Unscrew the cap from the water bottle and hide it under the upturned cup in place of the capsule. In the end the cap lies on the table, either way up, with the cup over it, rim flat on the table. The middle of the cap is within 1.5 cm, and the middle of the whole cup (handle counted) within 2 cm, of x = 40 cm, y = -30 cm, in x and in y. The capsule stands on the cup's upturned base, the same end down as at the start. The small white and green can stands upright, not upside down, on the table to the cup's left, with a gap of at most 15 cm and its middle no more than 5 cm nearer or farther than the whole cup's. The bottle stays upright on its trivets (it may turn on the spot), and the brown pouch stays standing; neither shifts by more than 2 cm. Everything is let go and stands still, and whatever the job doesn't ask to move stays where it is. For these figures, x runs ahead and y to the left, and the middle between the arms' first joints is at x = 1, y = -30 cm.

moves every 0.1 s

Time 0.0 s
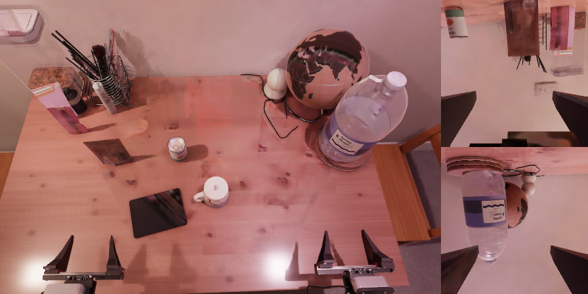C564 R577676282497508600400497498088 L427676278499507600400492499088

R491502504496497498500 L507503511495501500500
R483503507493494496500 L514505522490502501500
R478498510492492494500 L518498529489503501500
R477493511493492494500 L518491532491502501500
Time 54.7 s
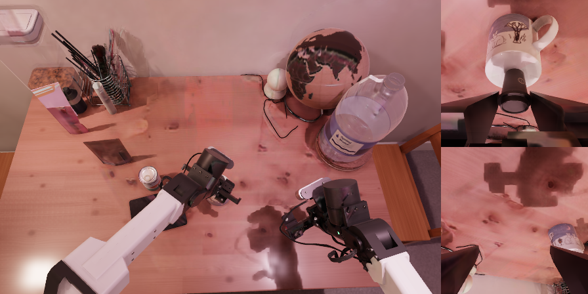C564 R553679297478587543411500454087 L502691318528587540418499558039

L499501499499500500540
L499500500500500500540
L500497501501500499526
L500496502501500499511
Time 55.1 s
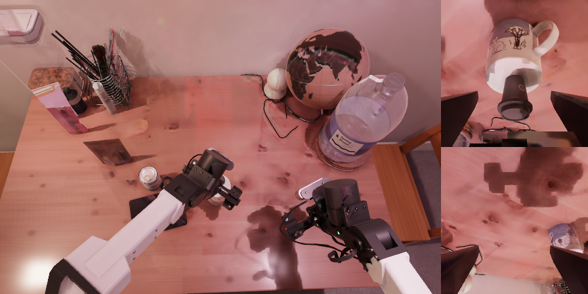C564 R553679297478587543411500454087 L502693317527588539418499558086

L501495502
L501495502
L501495502
L501495502
L501495502
L501495502
L496481496
L491467489
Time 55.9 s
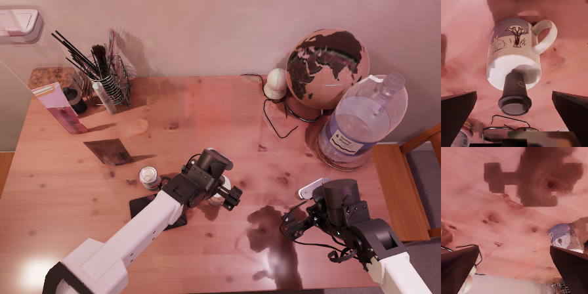C564 R553679297478587543411500454087 L501689316528587540418499558087

L485454481
L482450476
L482452475
L483456476
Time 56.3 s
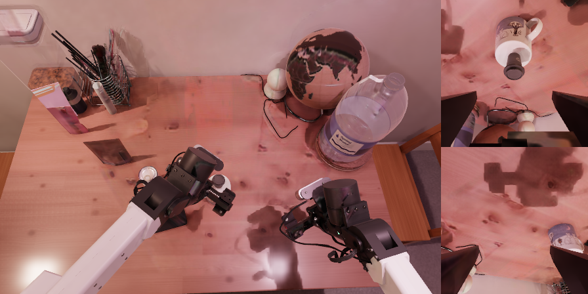C564 R553679297478587543411500454087 L495669309529586541419500558087

L488477485
L494493493
L498502498
L499501499
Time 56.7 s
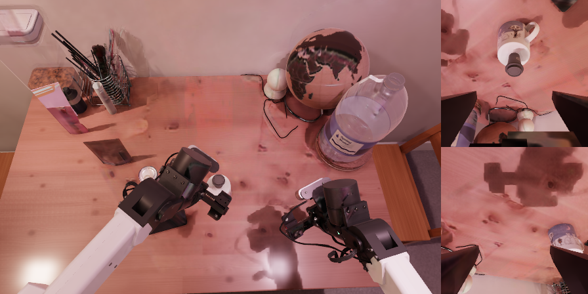C564 R553679297478587543411500454087 L493665306528587540419500558087

hold
hold
hold
hold
hold
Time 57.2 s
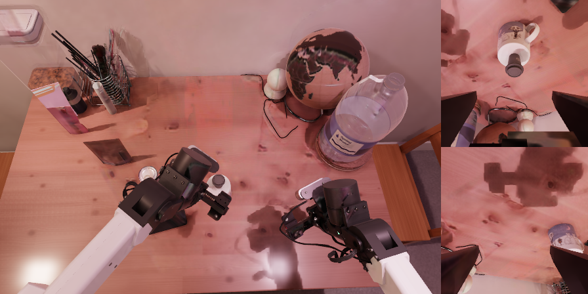C564 R553679297478587543411500454087 L493665306528587540419500558087

hold
hold
hold
hold
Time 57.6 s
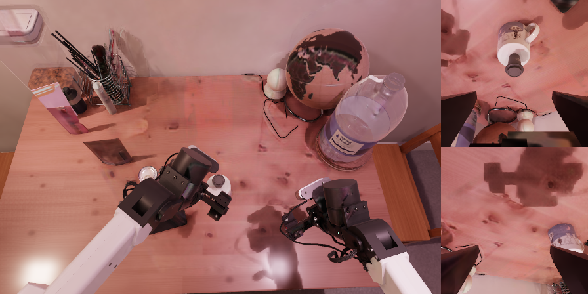C564 R553679297478587543411500454087 L493665306528587540418500558087

hold
hold
hold
hold
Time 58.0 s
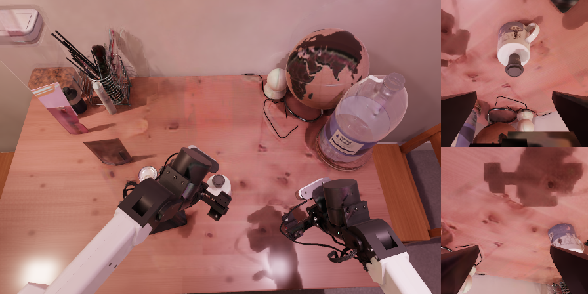C564 R553679297478587543411500454087 L493665306528587540418500558087

done
